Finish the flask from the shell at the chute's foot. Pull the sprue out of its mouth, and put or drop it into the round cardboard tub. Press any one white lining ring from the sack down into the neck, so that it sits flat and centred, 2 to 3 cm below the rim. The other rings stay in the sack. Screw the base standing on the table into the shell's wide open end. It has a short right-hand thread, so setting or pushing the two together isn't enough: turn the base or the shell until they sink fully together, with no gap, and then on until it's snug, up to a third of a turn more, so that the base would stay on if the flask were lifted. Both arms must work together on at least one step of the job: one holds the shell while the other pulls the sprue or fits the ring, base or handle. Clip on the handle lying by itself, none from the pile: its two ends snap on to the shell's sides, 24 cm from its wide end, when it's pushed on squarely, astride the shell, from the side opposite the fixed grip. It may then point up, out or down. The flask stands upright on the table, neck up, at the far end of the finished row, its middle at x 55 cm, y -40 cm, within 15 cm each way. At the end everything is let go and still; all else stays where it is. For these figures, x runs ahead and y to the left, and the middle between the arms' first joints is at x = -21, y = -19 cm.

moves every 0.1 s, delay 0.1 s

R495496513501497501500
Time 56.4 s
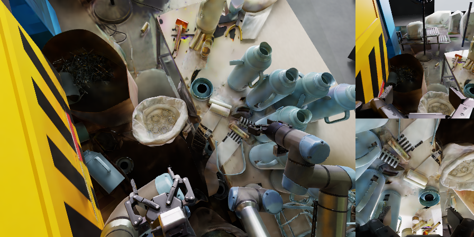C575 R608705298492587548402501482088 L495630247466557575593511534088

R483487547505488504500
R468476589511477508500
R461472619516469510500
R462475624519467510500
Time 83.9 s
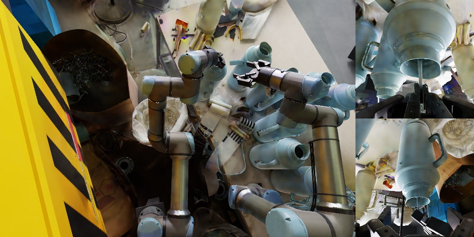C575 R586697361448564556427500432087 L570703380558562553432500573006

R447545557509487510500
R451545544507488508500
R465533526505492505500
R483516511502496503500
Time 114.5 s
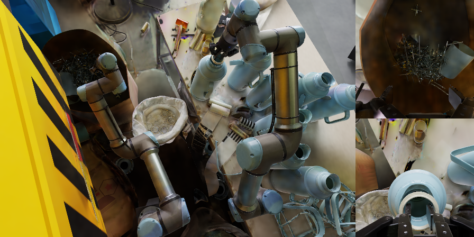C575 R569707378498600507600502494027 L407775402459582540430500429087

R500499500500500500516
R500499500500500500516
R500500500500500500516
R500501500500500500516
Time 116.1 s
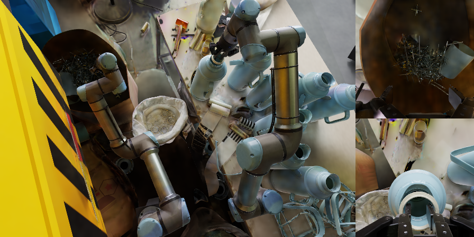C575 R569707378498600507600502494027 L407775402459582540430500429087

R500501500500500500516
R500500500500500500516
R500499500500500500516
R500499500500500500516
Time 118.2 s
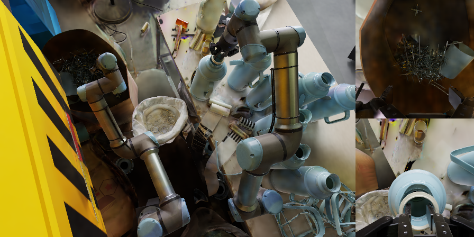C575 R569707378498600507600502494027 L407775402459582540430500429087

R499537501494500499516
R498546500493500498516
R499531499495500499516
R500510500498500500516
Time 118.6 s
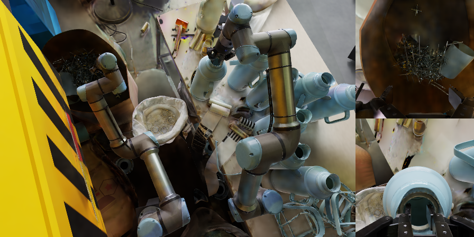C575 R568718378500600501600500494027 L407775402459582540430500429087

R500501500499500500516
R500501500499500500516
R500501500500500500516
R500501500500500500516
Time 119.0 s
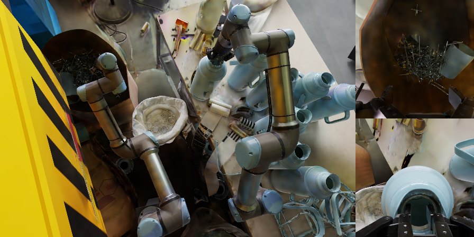C575 R568719378500600500600500494027 L407775402459582540430500429087

R500501500500500500496
hold
hold
hold
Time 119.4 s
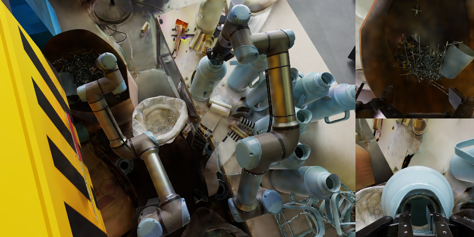C575 R568719378500600500600500494025 L407775402459582540430500429087

hold
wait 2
R500487500502500500500
R500464500506500501500
R500455500507500502500
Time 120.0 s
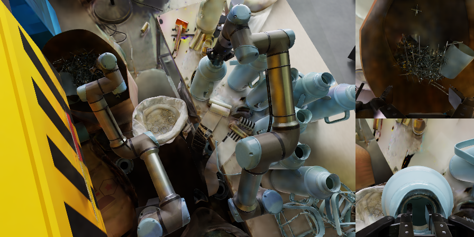C575 R568717378500600501600500494024 L407775402459582540430500429087

R500470500505500501500
R500489500
hold
hold
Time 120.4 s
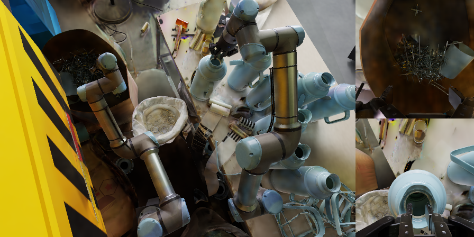C575 R568707378499600506600501494024 L407775402459582540430500429087

hold
R499499500500500501540
R499500500500500501540
R499500499500500500540
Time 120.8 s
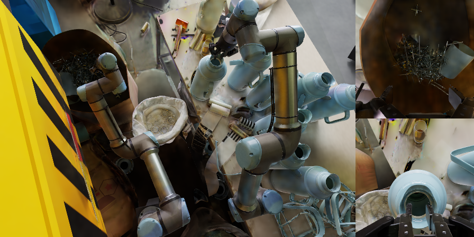C575 R568707378498600506600502494031 L407775402459582540430500429087

R501499500500500500540
R501497499500500500537
R500498500500500500525
R500501500500500500513
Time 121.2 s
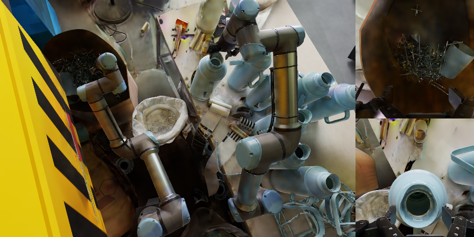C575 R568707378498600506600502494080 L407775402459582540430500429087

hold
hold
hold
hold
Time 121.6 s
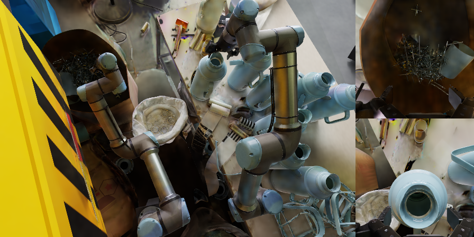C575 R568708378498600506600502494087 L407775402459582540430500429087

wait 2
R500509500498500499500
R499528500494500499500
R499537500493500498500
R499526499495500499500
R500509500
R499502500
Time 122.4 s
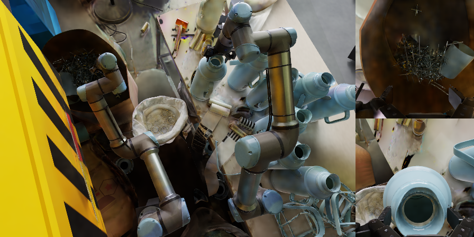C575 R568716378500600500600500494087 L407775402459582540430500429087

R499502500
R499502500
R499502500
R499502501
hold
R500501500500500500460
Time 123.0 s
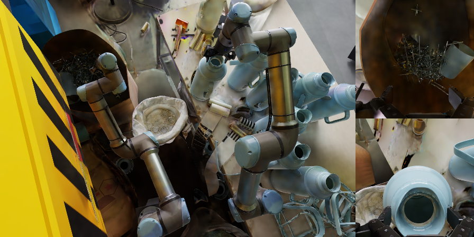C575 R568717378500600500600500494087 L407775402459582540430500429087

R500500500500500500460
R500500500500500500460
R500498500500500500460
R500500500500500500460
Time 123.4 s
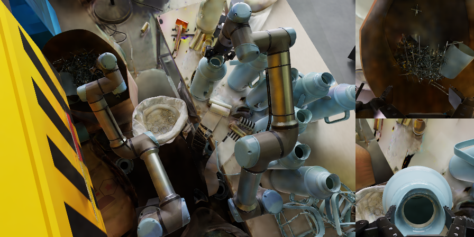C575 R568717378500600500600500494074 L407775402459582540430500429087

R500500500500500500460
hold
hold
L503499500
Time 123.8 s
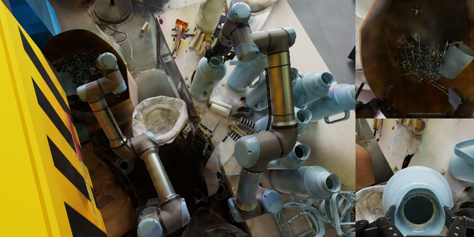C575 R568717378500600500600500494074 L407775402459582540430500429087

L512496500499505499500
L525492501498511498500
L541486502496518498500
L553479501496523497500
L565474499496528497500
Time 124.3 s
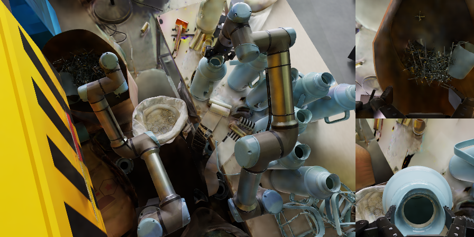C575 R568717378500600500600500494074 L417773402468585542420499440087

L575471496497532496500
L584467491498536496500
L590463486499538495500
L594459480501540495500
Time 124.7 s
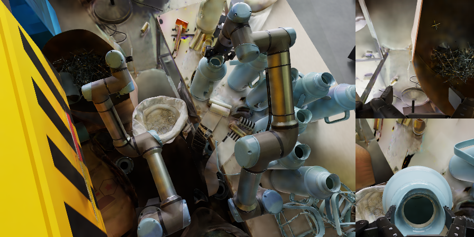C575 R568717378500600500600500494074 L445762400491588548403502478087

L597456475503540495500
L598453469505540495500
L596451465507539495500
L593450461509538494500
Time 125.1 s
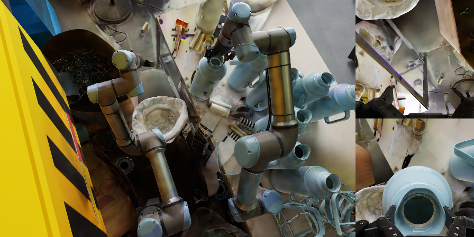C575 R568717378500600500600500494074 L480747391522585548405509528087

L587450458511536494500
L581451457512533493500
L573454458513529493500
L563458461512525493500
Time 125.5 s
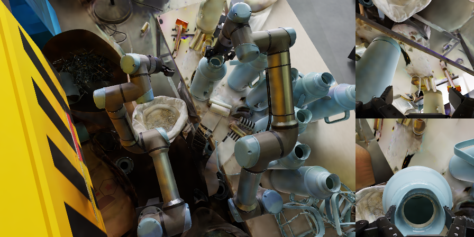C575 R568717378500600500600500494074 L511729377549576543427508568087

L553463464511521494500
L542468469510517495500
L531476477508512496500
L519485486505508498500
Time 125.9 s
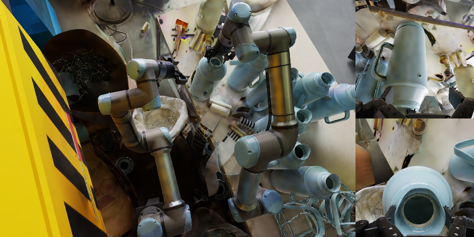C575 R568717378500600500600500494074 L530716365565566538448502585087

L509493494502503499500
L503497497
hold
hold
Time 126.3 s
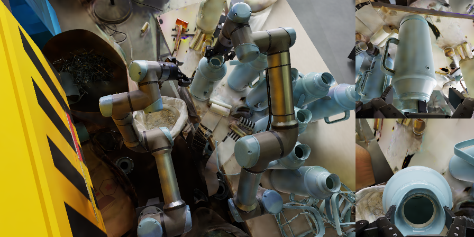C575 R568717378500600500600500494074 L533713362567564537451500587087

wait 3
R500498500
R500496500
R500498500500480500490
R500502501500460500490
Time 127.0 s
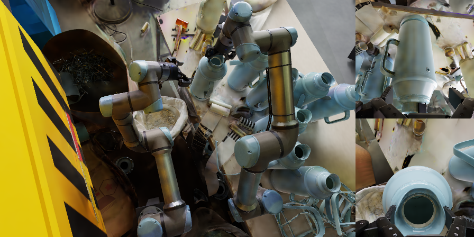C575 R568715378500600500600500496074 L533714362567564537451500587087

R500503501500445500490
R500502501500446500490
R500503500499466500490
R500505500499486500490
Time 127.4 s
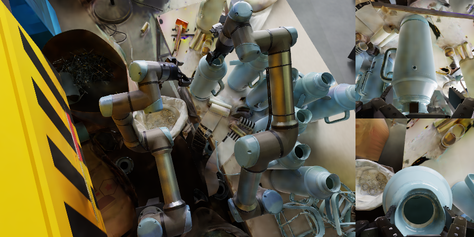C575 R568715378500600500584500555074 L533714362567564537451500587087

R500506501
R500506501
R500503501
R500504500
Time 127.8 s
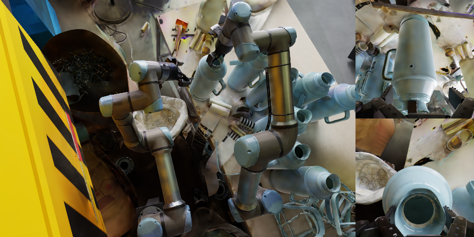C575 R568717378500600500580500560074 L533714362567564537451500587087

R500503500
R500503500
hold
hold
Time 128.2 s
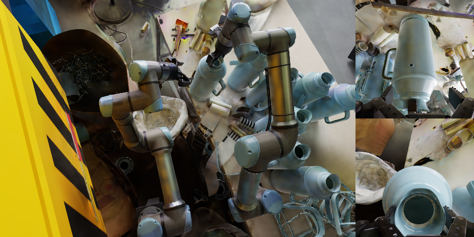C575 R568717378500600500580500560074 L533714362567564537451500587087

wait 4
R501501500500503500490
R500502500500506500490
R500502500500508500490
R500502500500506500490
R500501500500511500490
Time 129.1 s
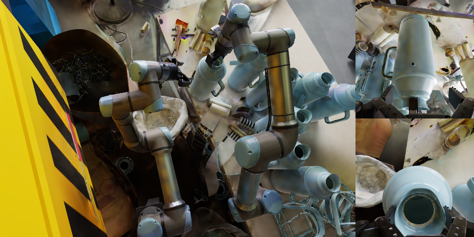C575 R568718378500600499584500554074 L533714362567564537451500587087

R500500500500517500490
R500499500500522500490
R500499500500522500490
R501499500500522500490
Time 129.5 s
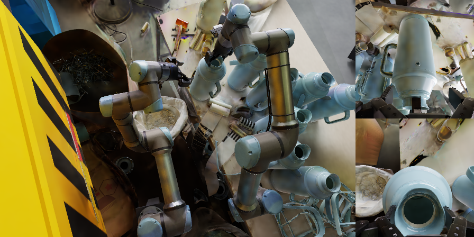C575 R568719378500600499594500535074 L533714362567564537451500587087

R501500500500522500490
R501500500500521500490
R500500500500521500490
R500499500500522500490
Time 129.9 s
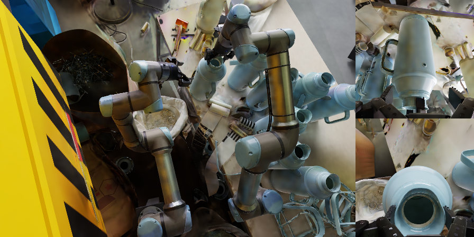C575 R568719378500600499600500508074 L533714362567564537451500587087

R500500500500522499490
R500500500500522499490
R501500500501521500490
R500500500500522500490
